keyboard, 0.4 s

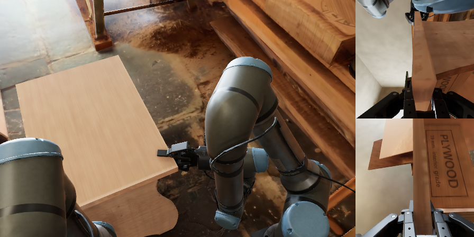R -50 842 523, -100 1 7, 1 100 0, 27. L -360 842 381, 54 0 84, 1 100 -1, 27. Camera 1417, 0 78 62, 100 0 0

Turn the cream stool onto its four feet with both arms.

R> f1 x27 L> a2 f2 x27
